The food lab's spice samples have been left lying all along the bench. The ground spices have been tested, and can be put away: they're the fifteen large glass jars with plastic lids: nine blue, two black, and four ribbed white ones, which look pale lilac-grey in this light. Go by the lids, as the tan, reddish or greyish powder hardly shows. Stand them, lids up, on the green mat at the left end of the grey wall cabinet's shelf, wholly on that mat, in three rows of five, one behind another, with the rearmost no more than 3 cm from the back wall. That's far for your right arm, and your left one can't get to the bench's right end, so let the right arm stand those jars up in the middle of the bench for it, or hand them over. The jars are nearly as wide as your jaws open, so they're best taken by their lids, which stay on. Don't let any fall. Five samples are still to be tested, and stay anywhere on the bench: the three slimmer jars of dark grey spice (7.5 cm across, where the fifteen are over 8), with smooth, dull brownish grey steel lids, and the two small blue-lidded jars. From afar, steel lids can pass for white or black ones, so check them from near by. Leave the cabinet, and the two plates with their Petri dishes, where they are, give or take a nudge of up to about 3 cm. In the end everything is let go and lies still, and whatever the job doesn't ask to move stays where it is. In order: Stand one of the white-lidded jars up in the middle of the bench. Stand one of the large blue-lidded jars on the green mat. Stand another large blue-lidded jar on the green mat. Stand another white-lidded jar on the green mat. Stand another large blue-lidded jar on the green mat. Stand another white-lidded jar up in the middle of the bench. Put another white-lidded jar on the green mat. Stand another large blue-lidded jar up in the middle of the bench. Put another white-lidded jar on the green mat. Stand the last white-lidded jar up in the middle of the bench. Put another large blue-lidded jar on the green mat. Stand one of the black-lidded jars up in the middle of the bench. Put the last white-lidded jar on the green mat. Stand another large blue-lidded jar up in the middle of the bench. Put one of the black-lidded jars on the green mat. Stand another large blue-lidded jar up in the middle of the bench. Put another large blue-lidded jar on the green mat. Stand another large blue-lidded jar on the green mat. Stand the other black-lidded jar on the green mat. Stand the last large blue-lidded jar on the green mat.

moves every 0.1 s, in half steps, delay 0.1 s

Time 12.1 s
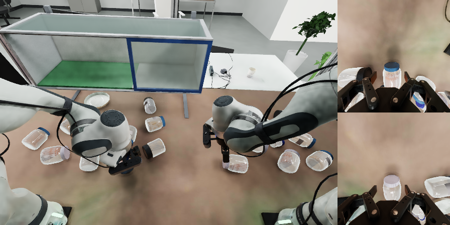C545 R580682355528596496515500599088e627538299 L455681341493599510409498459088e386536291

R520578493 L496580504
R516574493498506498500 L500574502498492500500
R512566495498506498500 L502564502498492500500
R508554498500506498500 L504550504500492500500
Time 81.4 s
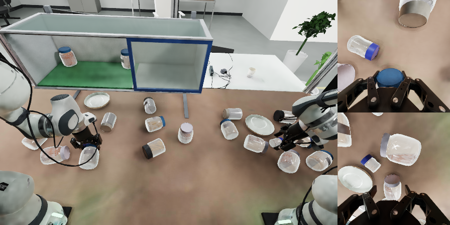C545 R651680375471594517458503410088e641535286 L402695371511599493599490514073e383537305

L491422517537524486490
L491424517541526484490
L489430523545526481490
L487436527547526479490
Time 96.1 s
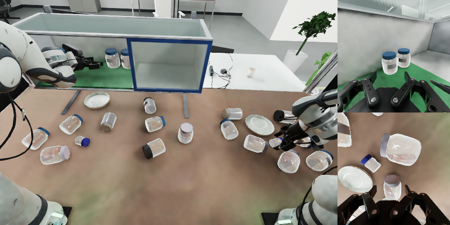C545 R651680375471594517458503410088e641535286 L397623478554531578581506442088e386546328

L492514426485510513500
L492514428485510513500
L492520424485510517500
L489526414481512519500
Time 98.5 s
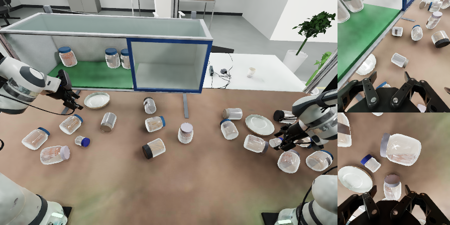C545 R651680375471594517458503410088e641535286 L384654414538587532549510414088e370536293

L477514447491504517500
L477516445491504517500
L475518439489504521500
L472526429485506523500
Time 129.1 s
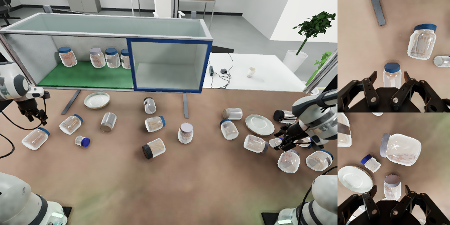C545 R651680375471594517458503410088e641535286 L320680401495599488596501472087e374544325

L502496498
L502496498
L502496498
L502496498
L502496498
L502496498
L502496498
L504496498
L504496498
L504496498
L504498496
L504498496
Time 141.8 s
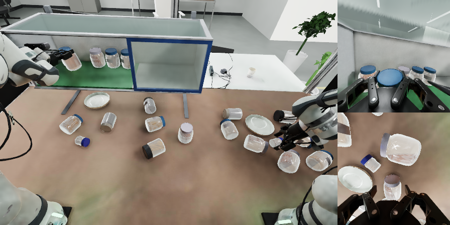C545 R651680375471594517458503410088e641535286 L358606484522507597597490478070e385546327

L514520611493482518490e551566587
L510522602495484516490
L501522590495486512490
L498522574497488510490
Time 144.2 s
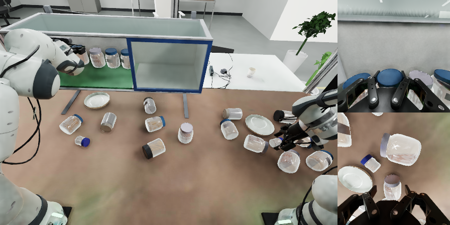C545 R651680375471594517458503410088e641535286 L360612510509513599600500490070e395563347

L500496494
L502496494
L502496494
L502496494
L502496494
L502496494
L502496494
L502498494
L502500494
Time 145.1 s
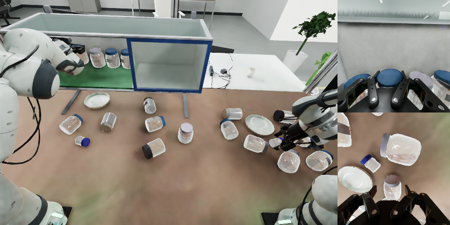C545 R651680375471594517458503410088e641535286 L360611509509512599600500491070e395563347

L502504494
L502504494
L504504496
L504502498
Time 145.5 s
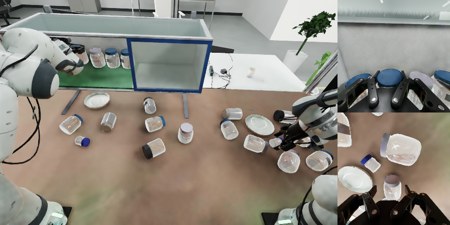C545 R651680375471594517458503410088e641535286 L359611509509513599600500491070e395563347

L506500498
L506500500
hold
hold
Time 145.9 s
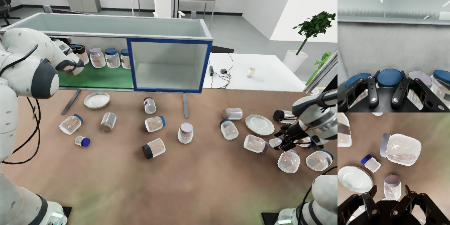C545 R651680375471594517458503410088e641535286 L360611509509513599600499491070e395563346

hold
hold
hold
L498502508504500500490
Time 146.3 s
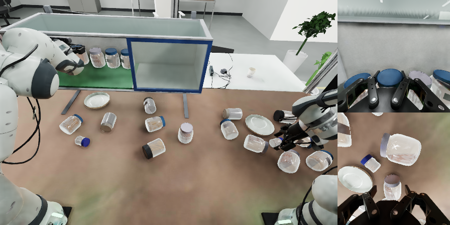C545 R651680375471594517458503410088e641535286 L360611509509513599600500491070e395563346

L499504518508500500490
L499512522510500499490
L499522524510502499490
L497526522506502500490
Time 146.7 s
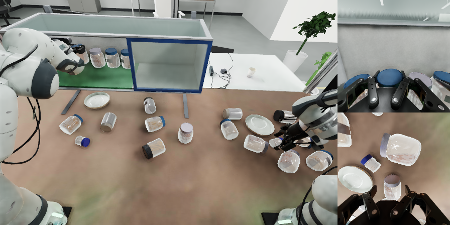C545 R651680375471594517458503410088e641535286 L361610509509509599600499491070e395563347

L495532520
L493532518
L491530519
L491526519
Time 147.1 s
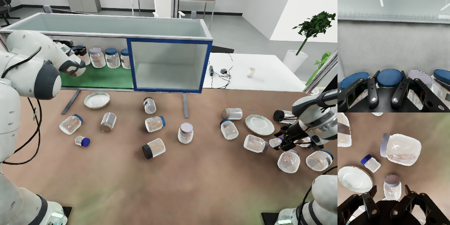C545 R651680375471594517458503410088e641535286 L361614510509509599600499491070e395564348

L491526517e487518519
L491526517e485518519
L491522517
L491514517
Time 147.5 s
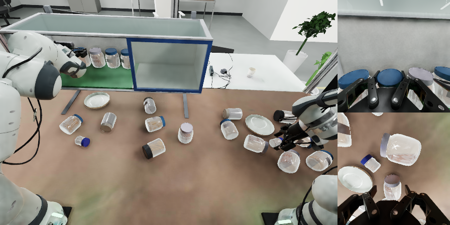C545 R651680375471594517458503410088e641535286 L361617510509509599600500491070e395565348

L493506516
L493504516
L493504514
L495506514
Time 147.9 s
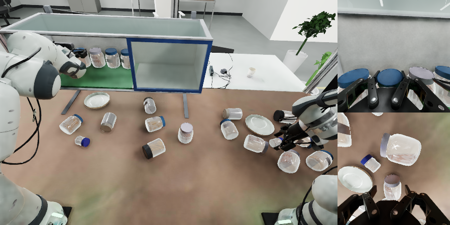C545 R651680375471594517458503410088e641535286 L360617510510508599600499490070e394565349

L497506512
L501506510
L502504506
L502504502
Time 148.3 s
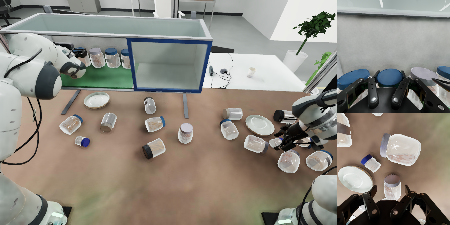C545 R651680375471594517458503410088e641535286 L360617512510507599600500490070e393566350

L500504500
L498504498
L498504498
L498504498
L498504498
L498504498
L498504498
L498504498
L498504498
L498504498
L498504498
L498504498
L498504498
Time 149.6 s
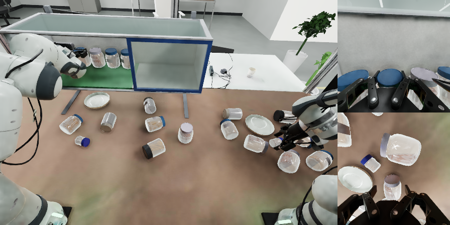C545 R651680375471594517458503410088e641535286 L360617512510507599600500490070e394567350

L500504498
L500504498
L500504498498500502518
L500504498498500502518
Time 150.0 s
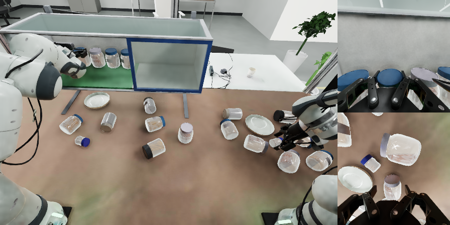C545 R651680375471594517458503410088e641535286 L360617512510507599600499490070e394567350

L500504498498500502518
L502502498500500502509
L504500500
L506500500
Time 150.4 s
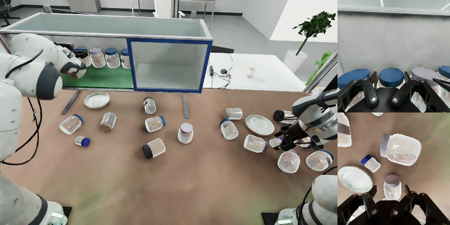C545 R651680375471594517458503410088e641535286 L360618512509508599600500491088e394567350

L506498500
L506498500
L504498500
L504498500
hold
L499498488
L499498478
L495496452
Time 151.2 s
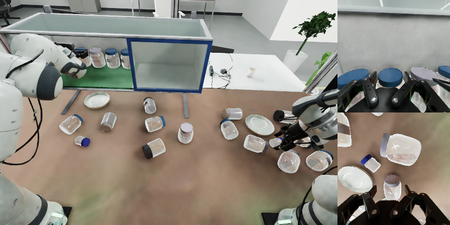C545 R651680375471594517458503410088e641535286 L360618512509508599600501491088e394566350

L496492430
L495486406
L498478390
L514478385502504494500
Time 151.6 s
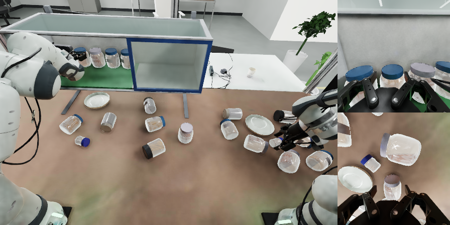C545 R651680375471594517458503410088e641535286 L358619504509509599600503491088e394562345

L532482384502506494500
L556490391500512496500
L574496396498516496500
L577498406498518498500
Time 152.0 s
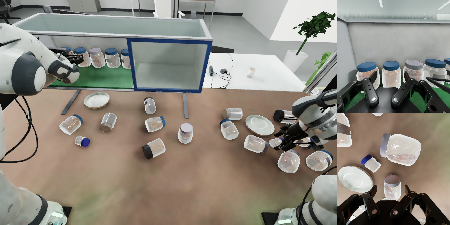C545 R651680375471594517458503410088e641535286 L361619492510509599599501489088e392553336

L583498411498520498500
L587498415500520498500
L591498415500522500500
L576494430500520500500
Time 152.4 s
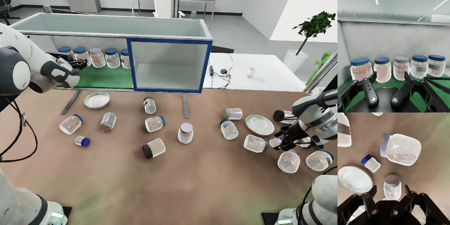C545 R651680375471594517458503410088e641535286 L373622481518512598598501482088e390547328

L578492432500520500500
L582492431500522500500
L594494427500524500500
L581490435500520498500
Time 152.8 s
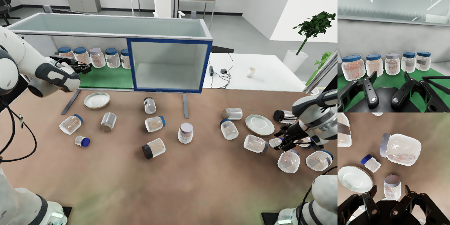C545 R651680375471594517458503410088e641535286 L380624475524514596597501476088e389544324

L583488435500522498500
L586488433502524500500
L596488429502526500500
L581486437502522500500
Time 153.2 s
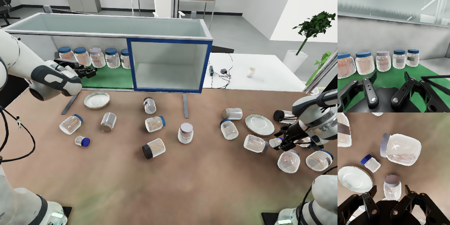C545 R651680375471594517458503410088e641535286 L390627469531515594595500469088e387542320

L585486437502522500500
L587486435502522500500
L596488431502524500500
L581484439502522500500
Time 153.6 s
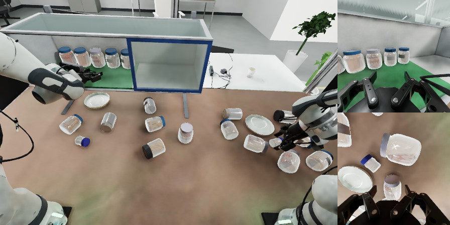C545 R651680375471594517458503410088e641535286 L402630462539517591592500461088e386541316

L583484437502522500500
L585484435502524500500
L594488431502526500500
L579484440502522500500
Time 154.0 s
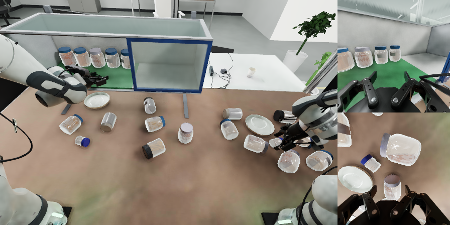C545 R651680375471594517458503410088e641535286 L411632456545519587589499455088e385540314

L581484437504522500500
L583484435504524500500
L592488431502526500500
L577484440504522500500
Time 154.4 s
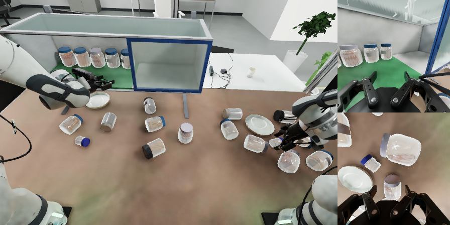C545 R651680375471594517458503410088e641535286 L422634450551520583585499448088e385540313

L579484438504522500500
L581486435504524500500
L590488431502526500500
L575484440504522500500
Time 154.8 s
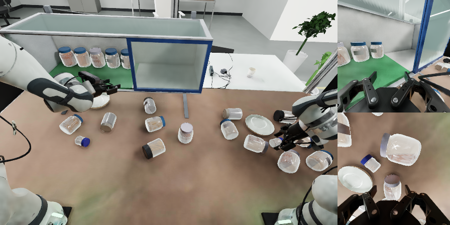C545 R651680375471594517458503410088e641535286 L432637444558522579581499441088e386539312

L577486440504522498500
L579488436504524498500
L586492431502526500500
L573490440502522500500
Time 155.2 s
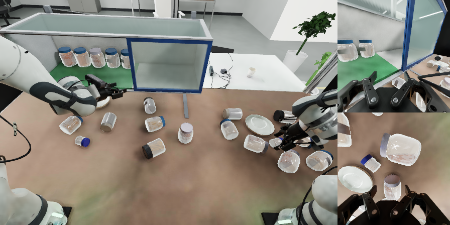C545 R651680375471594517458503410088e641535286 L442640438564523574576498435088e387539311

L575490440502522500500
L579494438502522500500
L586500433502524500500
L569496444504522498500
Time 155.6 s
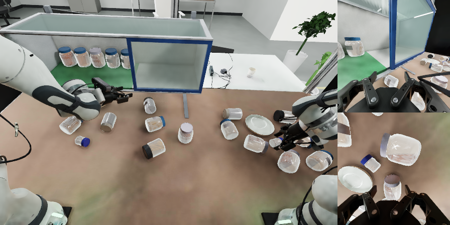C545 R651680375471594517458503410088e641535286 L452642431569524568571497430088e389539311

L571502446504522500500
L573510448504522500500
L585520445504524502500
L574518454502522502500
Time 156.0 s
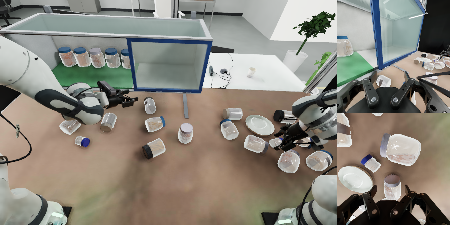C545 R651680375471594517458503410088e641535286 L461644425574523563565497424088e391540311

L576524454502522502500
L578526456502522502500
L588530453504524502500
L574522462504520502500
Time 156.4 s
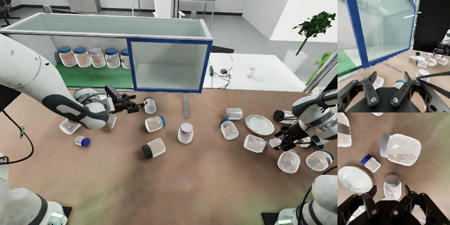C545 R651680375471594517458503410088e641535286 L470649419579524557559497419088e395541312

L576526464504520502500
L580526466504520502500
L590530461504522500500
L576524470502518500500e552520507
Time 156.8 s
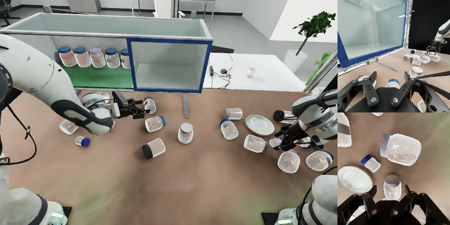C545 R651680375471594517458503410088e641535286 L479654413583524551553497415088e401543314

L578528470502518502500e558524507
L582532467502518500500
L590534465502518500500
L573528474500514498500
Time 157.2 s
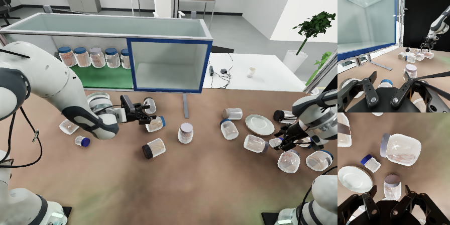C545 R651680375471594517458503410088e641535286 L491660407587525543544500410088e409547315

L575530476500514498500
L579532474500514496500
L588536467498516496500
L577530472498512496500e558534499
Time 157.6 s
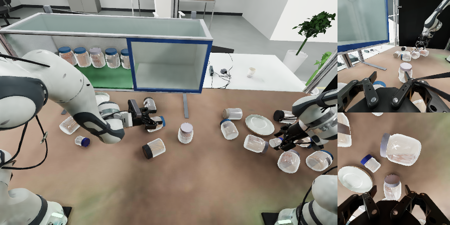C545 R651680375471594517458503410088e641535286 L498665403589525537538501408088e415550315

L577532472498512498500e562536495
L575530472498512498500
L573528472498512498500
L565524478498512496500
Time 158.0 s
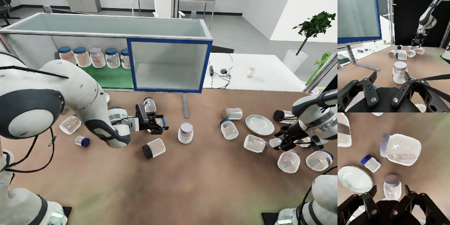C545 R651680375471594517458503410088e641535286 L507670399591526532533502405088e423554315

L551518485496508496500
L543514488496506496500e536526492
L539510486496506496500e534524490
L539508484496506494500
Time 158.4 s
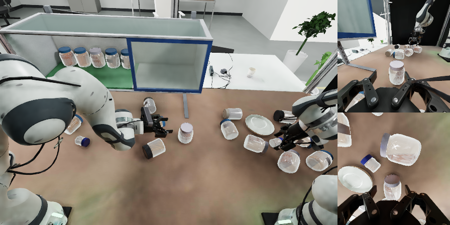C545 R651680375471594517458503410088e641535286 L512674397592527529529502404088e427558315

L535508486496506494500
L533508488496504496500
L530506490496504496500
L530504490496504496500e525518487
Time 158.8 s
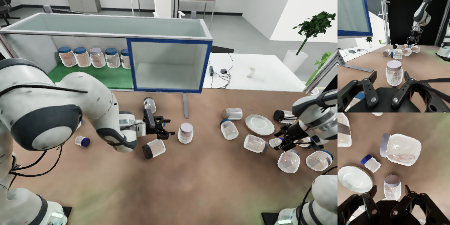C545 R651680375471594517458503410088e641535286 L515676395593526526527503404088e431560314

L528502490494502496500e525516485
L524502491494502496500
L522500491494502496500
L518498493496502494500
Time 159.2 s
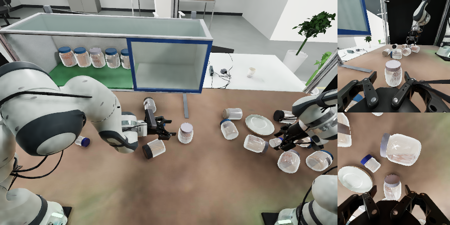C545 R651680375471594517458503410088e641535286 L517676395593527525526502403088e433561312

L514496497496500494500
L512496497496500494500
L510498497
L508500496
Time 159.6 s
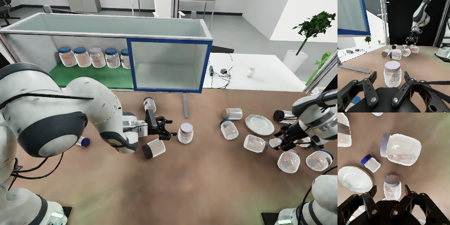C545 R651680375471594517458503410088e641535286 L518676395594525525526501403088e433562312

L506502496
L504502496
hold
hold
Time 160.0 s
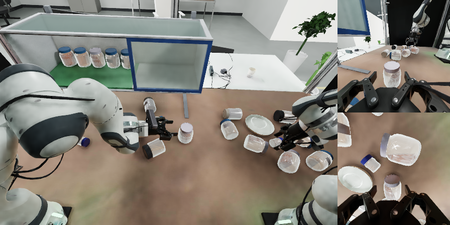C545 R651680375471594517458503410088e642535286 L519676394594525525525500403088e434562312

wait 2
R492524502502502500500 L524506507
R484548507 L549512513
R478570509 L569518520
R480586509498500496500 L571526524
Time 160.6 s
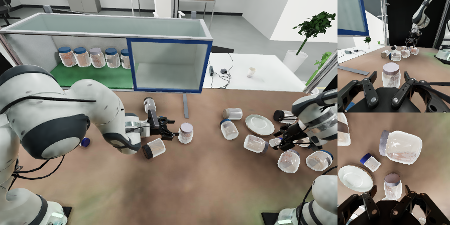C545 R649682376470593520456505410088e642536289 L524675394594523524525500403088e436565312

R484588507494500496500 L564530527
R489580513494500496500 L551528525500498506500
R493568516 L541524524500498506500
R497558516 L531518522500498506500
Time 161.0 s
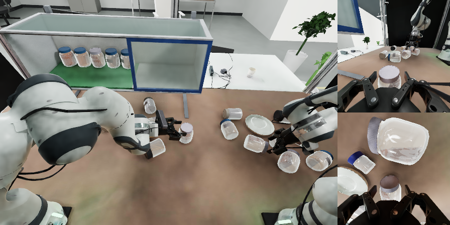C545 R646692376470593519455503411088e643537299 L533679396594523524524500403088e440570312

R497548514 L525514521
R501536510 L515508517
R500532508 L511508515
R500532508 L511508515
